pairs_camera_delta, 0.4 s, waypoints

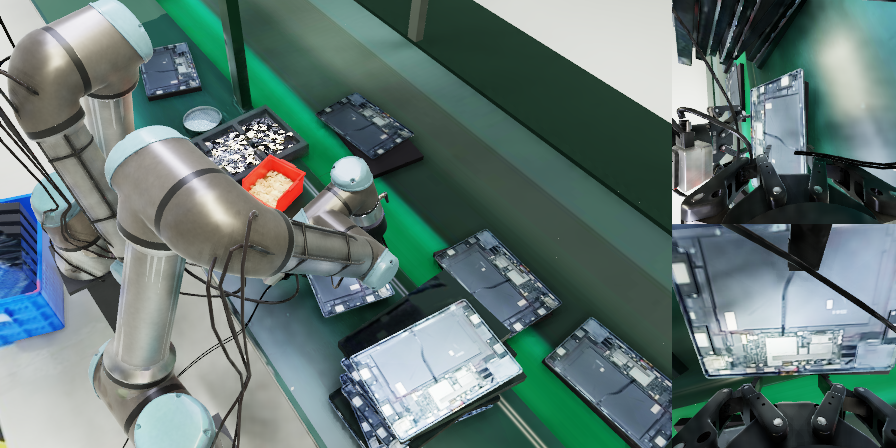R 106 71 1310, 26 55 80, -31 -74 60, 87. L -50 91 1265, 66 29 69, -68 61 40, 57. Camera 1096, 1 -63 -77

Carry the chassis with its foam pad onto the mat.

R: position x=-30 y=+22 z=-7 rotation rx=-0.3 ry=-0.2 rz=+0.1 grip=+1 | L: position x=-28 y=+19 z=-10 rotation rx=-0.2 ry=+0.2 rz=-0.3 grip=-1
